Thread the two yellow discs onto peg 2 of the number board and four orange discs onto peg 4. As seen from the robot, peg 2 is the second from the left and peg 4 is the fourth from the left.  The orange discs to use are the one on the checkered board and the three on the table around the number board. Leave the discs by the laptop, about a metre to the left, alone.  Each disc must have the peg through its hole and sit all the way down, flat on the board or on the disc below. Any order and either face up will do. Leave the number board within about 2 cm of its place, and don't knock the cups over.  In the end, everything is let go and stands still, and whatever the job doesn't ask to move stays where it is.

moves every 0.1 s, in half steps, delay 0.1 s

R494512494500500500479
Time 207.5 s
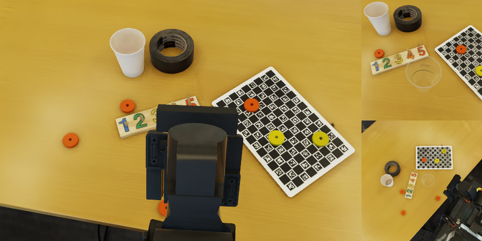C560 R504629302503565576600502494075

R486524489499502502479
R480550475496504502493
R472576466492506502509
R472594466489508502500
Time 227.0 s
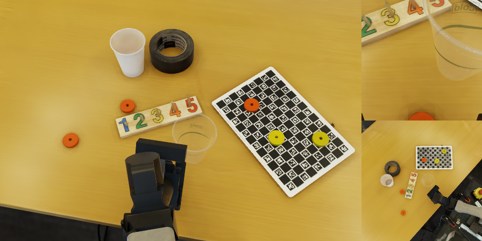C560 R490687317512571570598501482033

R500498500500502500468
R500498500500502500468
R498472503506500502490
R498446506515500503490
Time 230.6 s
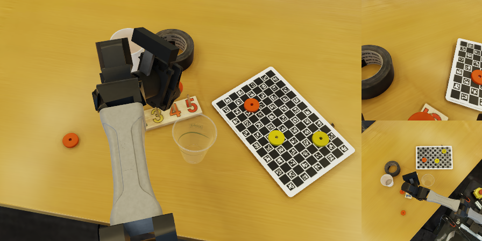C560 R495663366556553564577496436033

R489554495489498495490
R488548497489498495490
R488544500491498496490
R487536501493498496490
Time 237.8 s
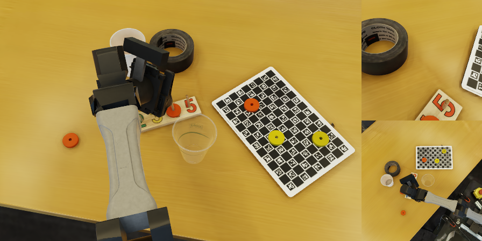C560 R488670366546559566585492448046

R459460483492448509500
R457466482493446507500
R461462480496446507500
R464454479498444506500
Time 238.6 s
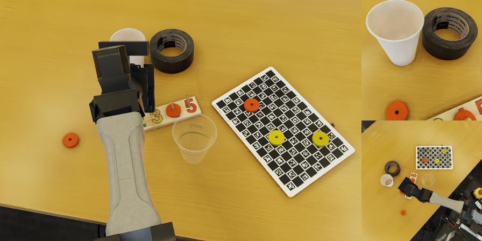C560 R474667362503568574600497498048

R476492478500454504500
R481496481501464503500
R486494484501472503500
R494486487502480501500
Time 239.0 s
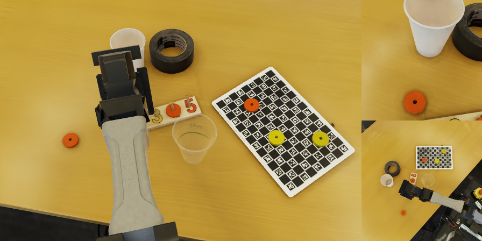C560 R469671360486570570598500520053

R501486491502488501500
R507490493502492501500
R510496492
R512502493500498500500
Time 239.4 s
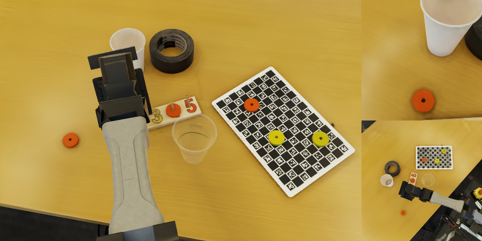C560 R467672359480570568596501527053

R513504494
R512500496498500499500
R513500494
R513500494
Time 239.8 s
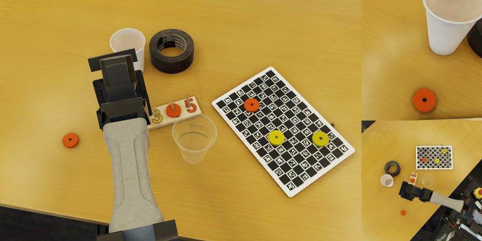C560 R467674359480571568596501528053

R514498497
R514498497
R514498497
R511498498
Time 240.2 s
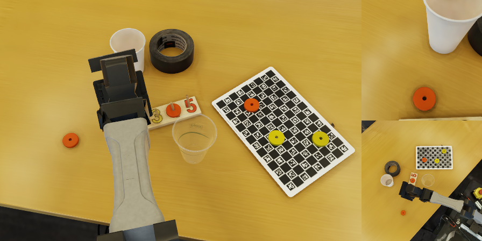C560 R468674359480571567596501528053

R508496498
R502498497
R499496497
R499496497
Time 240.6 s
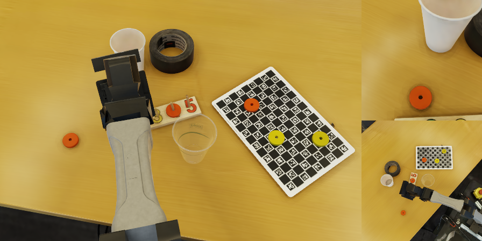C560 R469674359480571567596501528053

R499496497
R499496497
R499496497
R500494500
R500492500
R499490502
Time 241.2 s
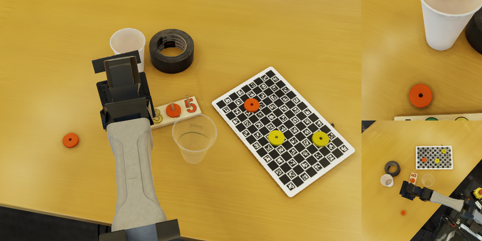C560 R469675358480572567596501528053

R499490502
R499490502
R499490502
R499492502
R499490502
R499492502
R499492502
R499494502
R499496502
hold
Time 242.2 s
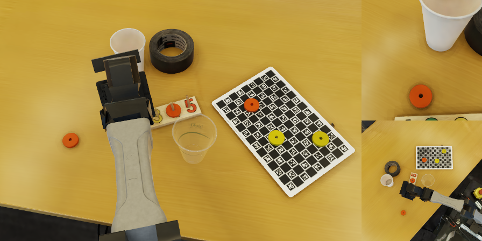C560 R469674358480572567596501528053

hold
R491500513503498502500
R483502527506498502500
R476506549511498502500
R471520567511498502500
R474560566
R475596550494500498500
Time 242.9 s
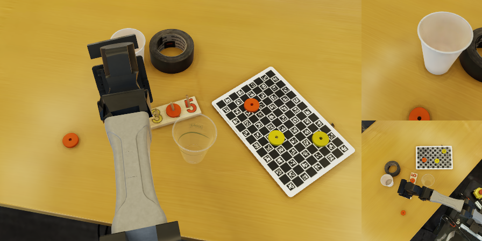C560 R467666366479563574596500528053

R479600529489500498500
R482590517489500498500
R483574515492500497500
R491566511492500497500
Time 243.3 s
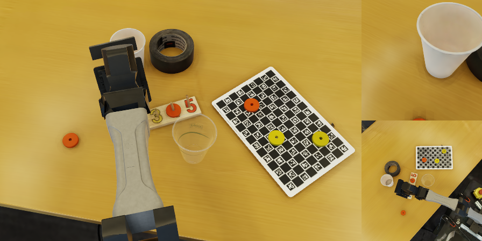C560 R466674370479565573596500528053

R495570504489500498500
R498574499488500497500
R500576496488500497500
R503580495485502497500
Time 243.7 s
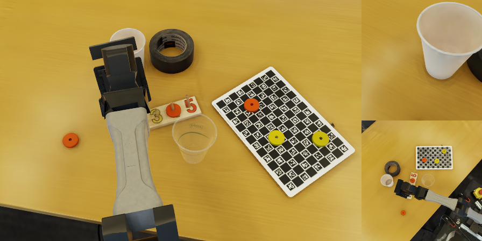C560 R466675371478565573596500528053

R504586491483502496500
R503590488482500495500
R503590488482500495500
R501590487482500495500
R500590488483500496500
R500588488483500496500
R500588488483500496500
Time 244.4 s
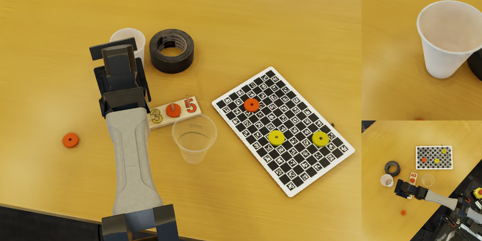C560 R466676370479566572596500528053

R500582493485500497500
R500574493485500497500
R500552493489500498500
R499520497
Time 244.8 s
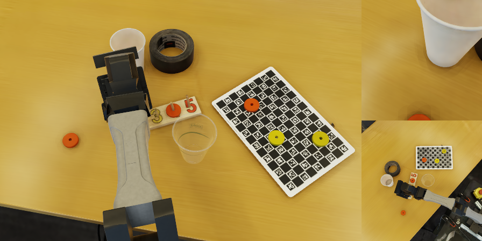C560 R466685369479570568596501528053

R500496500
R499494502
R500494500
R500494500502500501460
R500494500502500501460
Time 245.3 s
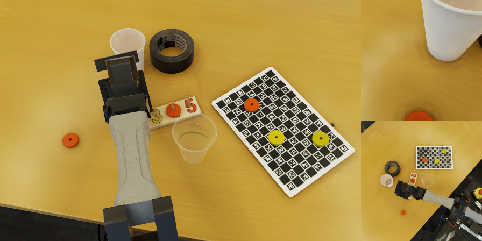C560 R466687369480571567596501528046

R498494499500500500462
R501494498500502500468
R501494498500502500468
R501494498500502500468
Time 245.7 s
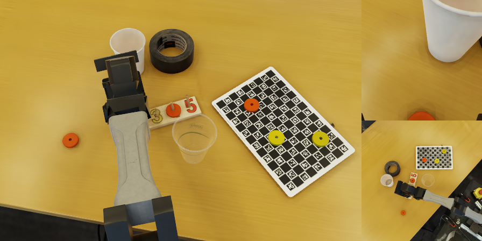C560 R466687369479571567596501529033

R503494499
R503494499
R501494498
R500494500
R500494500
R500494500
R500494500
R500494500
R500494500
R500494500
R500494500
R500494500
R500494500
R499494502
R501470503506500502490
R498446506511500502490
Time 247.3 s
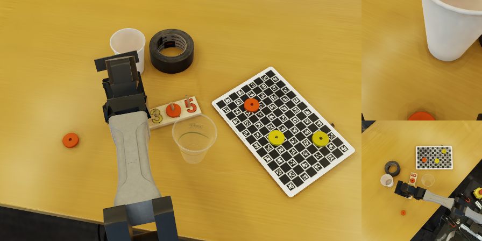C560 R466687369479571567596501528033

R503414507516506501490
R506380509523512501490
R521370511525528502490
R534376510523538501490
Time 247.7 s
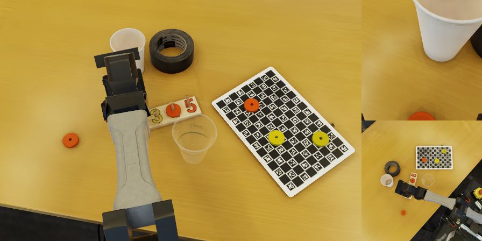C560 R467680368483570569597501524033

R541402507519546500490
R545424508517550499490
R545434508517552499490
R543430506518554497490
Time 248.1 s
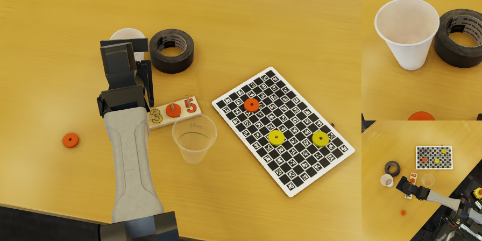C560 R474671367500568573600499501033

R543426506521554497490
R544424509525554497490
R546434506525554497490
R547440504524554496490
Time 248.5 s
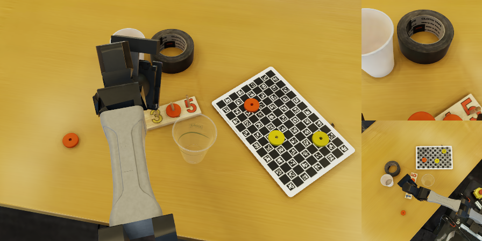C560 R481669366522566572597495475033

R544436505528552494490
R541436510530550493490
R537458509526546493490
R532472509523542493490
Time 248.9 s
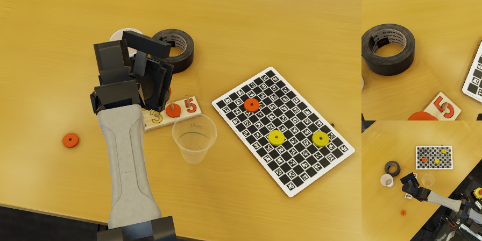C560 R489664365543559568587494450033

R520498513516528494490
R507526514506516494490
R497542515500508496490
R492544516
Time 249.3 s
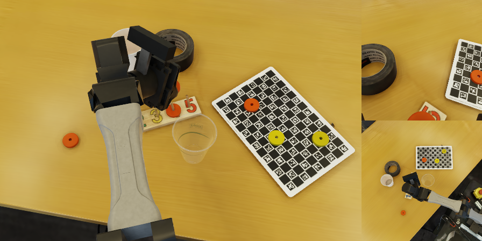C560 R493661365555553564578495438033

R491540513497500498490
R492534509
R493536507495498497490
R494542506494498498490
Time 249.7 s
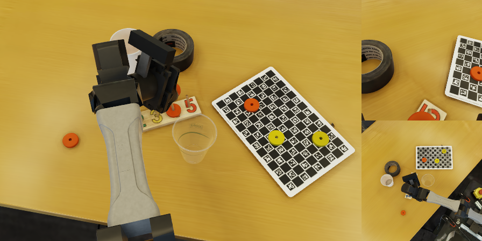C560 R493663365556554563577494436033

R493546503492498497490
R493548503492498497490
R493546503492498497490
R492542505492498497490
R492540505494498498490
R492538509
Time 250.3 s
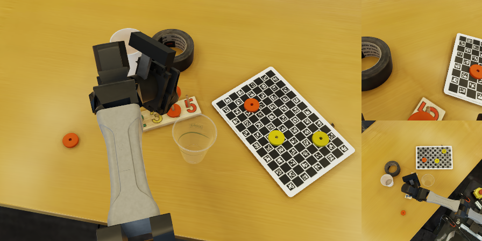C560 R493665364556555562577493436033

R492536509
R493532507
R495520504
R496508502
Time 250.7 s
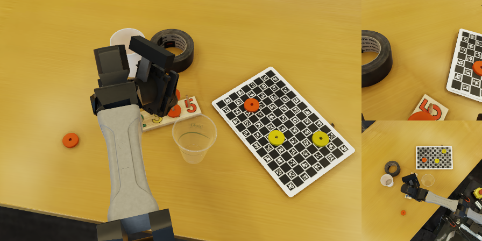C560 R493669365556555561577492437033

hold
hold
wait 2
R498506499
R498512499497498498490
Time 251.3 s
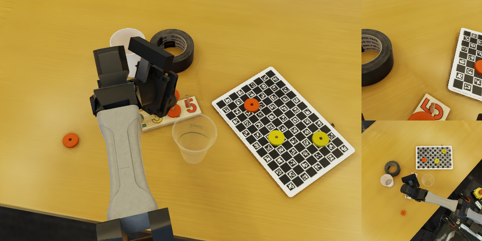C560 R492669365556555562577492437033

R498514499
R497514501
R497516501496500500490
R498516499
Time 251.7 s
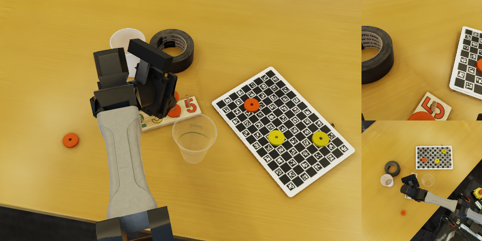C560 R492671365556556561577491437033

R500510500
R500494504
R500486504
R500486504
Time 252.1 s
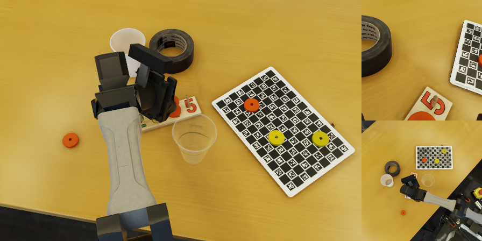C560 R492675365557557560577488438033

R500486504
R500486504
R500486504
R498486503
R499488502
R499492502
R500494500
R500494500
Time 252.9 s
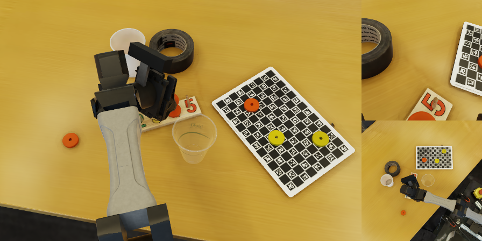C560 R492674365556557560577489438033

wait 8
R500500500
R499502502
hold
hold
hold
hold
hold
R498504503501502503490
R499504502
R498504503
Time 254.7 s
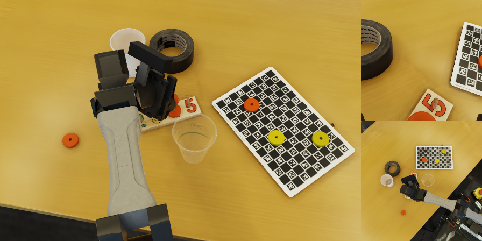C560 R492673365556557560577490437033

R499506502
R499508502
R500510500
R500512500
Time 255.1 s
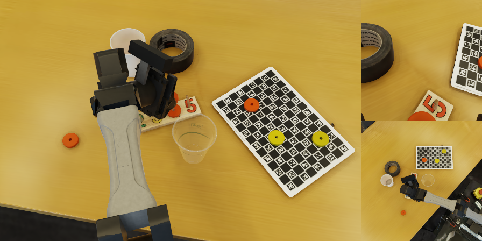C560 R492672366556556561577491437033

R500514500
R500512500
R500508500
hold
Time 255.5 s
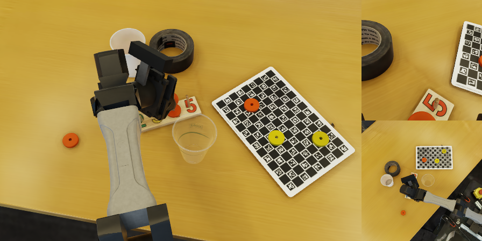C560 R492674366556557560577490437033

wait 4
R501500498498498496490
R502502497496496495490
R502502497496496495490
R502502497
hold
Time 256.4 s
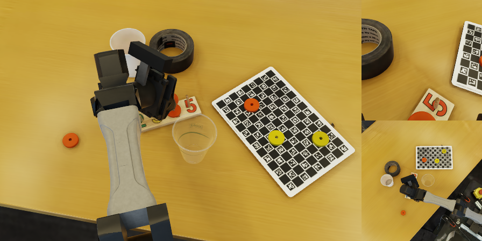C560 R492674366556557560577490437033

hold
hold
R502504497
R502504497
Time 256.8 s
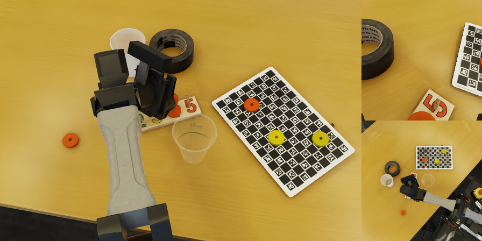C560 R492674366556557560578489438033

R502502497
hold
hold
hold
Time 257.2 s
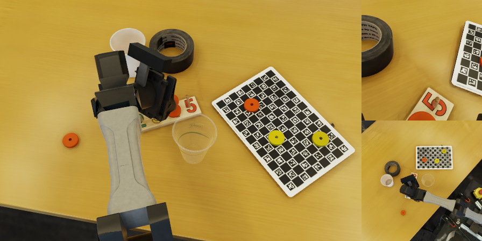C560 R492675365556557560578487439033

R500500500
R500508500500502500490
R500506500
R500508500
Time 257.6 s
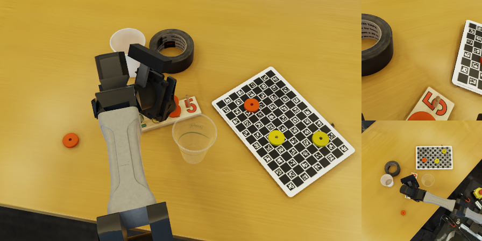C560 R492676365556557560578487439033

R500512500498500499490
R500516500496500500490
R501518498
R500516500
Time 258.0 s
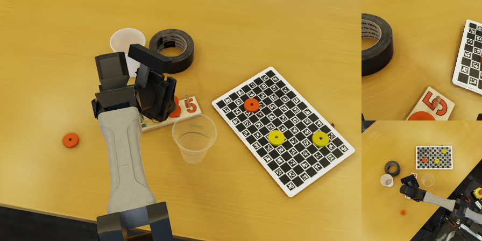C560 R492676365556557559578487439033

R500516500
R500516500
R500516500
R500516500
R500516500
R500516500
R500514500
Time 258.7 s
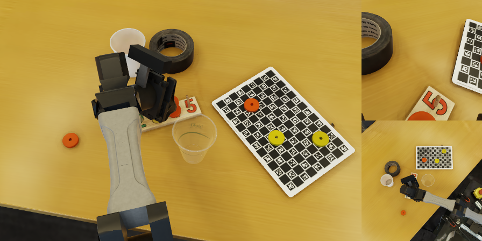C560 R492677365556558559578487439033

R499508502
hold
R499496502
R500492504
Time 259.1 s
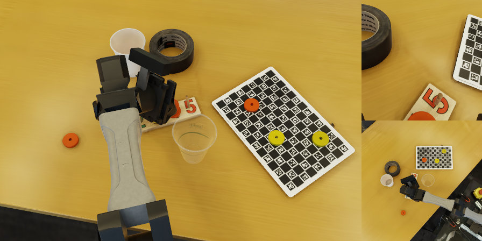C560 R492679365557559558578485439033

R500490504
R498490503
R499492502
hold
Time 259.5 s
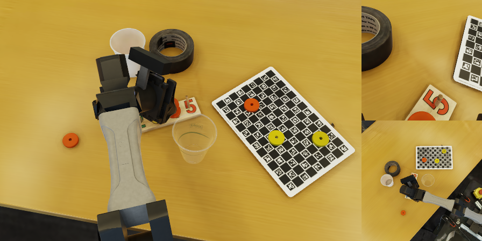C560 R492678365557558558578485439033

hold
R500498500500500500514
R500498500500500500514
R500498500500500500513
hold
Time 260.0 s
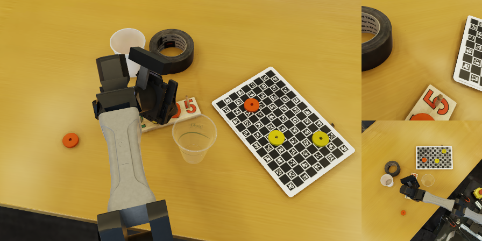C560 R492678365557558558578485439046

hold
hold
hold
hold
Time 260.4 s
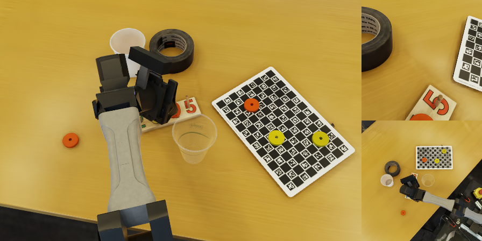C560 R492678365557558558578486439046

hold
R499476502506500502500
R496452502511500502500
R496414500517500504500
R496376500525500506500
R518340495528498508508
R517352496526498507508
R535344489523496508505
R572366477516492505500
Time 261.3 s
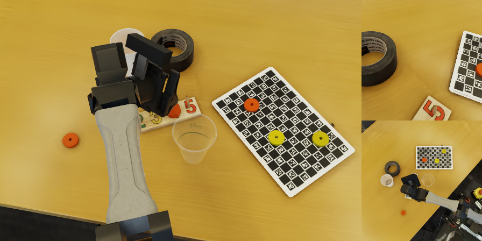C560 R492664365554555564579493439054

R604380467508486505500
R611402460502484501500
R601426458498480499500
R581450459495476497500
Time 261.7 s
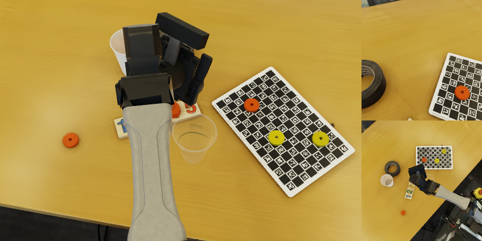C560 R507648362550553568581500441053

R541474469492478497500
R544490469491478496500
R554500464489478498500
R570502457488478497500
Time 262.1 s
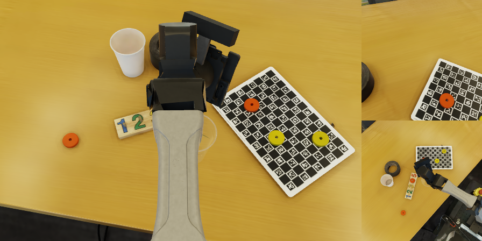C560 R517646358544556570586497449053

R581506455491478496500
R576510456491476496500
R565520454488474497500
R538508467492478497500
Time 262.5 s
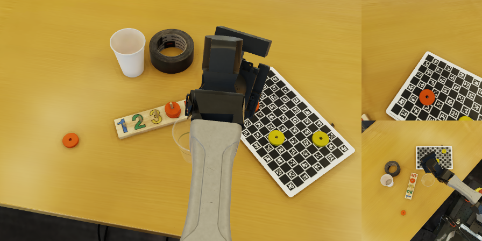C560 R530652353539562569589494455053

R533514467492480497500
R537518464493478500500
R550530456490478501500
R543516463494484498500
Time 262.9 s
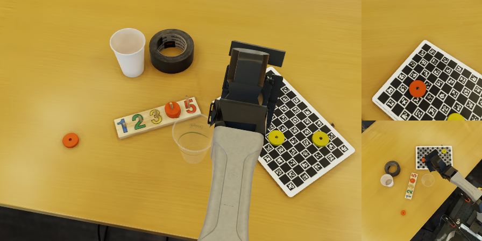C560 R537658349531567567593492464053

R539518461496484500500
R535522461496480500500
R535534453493478503500
R532520461496484500500
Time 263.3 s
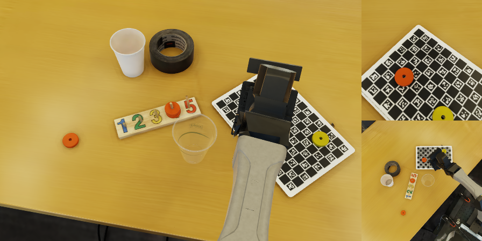C560 R544666344525571565595493471053

R528512463498486499500
R519510470500486500500
R513514468497486501500
R518510469500490500500
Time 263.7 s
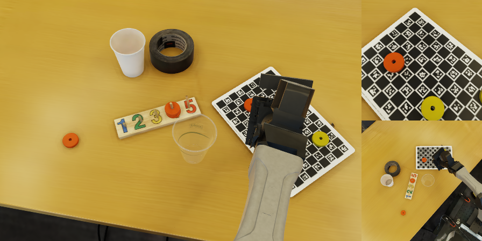C560 R549672339520574564597494477053

R517502473501492498500
R512502474500492500500
R511498476501492498500
R510500478501494498500
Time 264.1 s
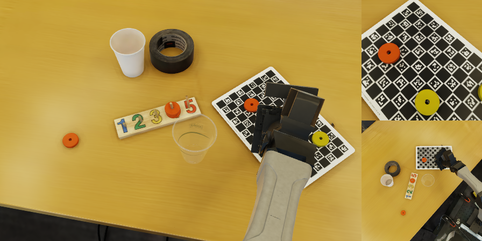C560 R551675337516575564598495480053

R511502476500494500500
R512498477
R512498477
R509498479
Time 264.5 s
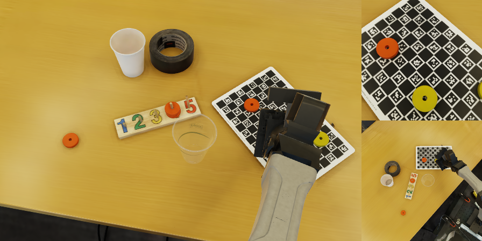C560 R552676336514576564598496482053

R504494483
R503490488
R504488486
R504488486
R504488486
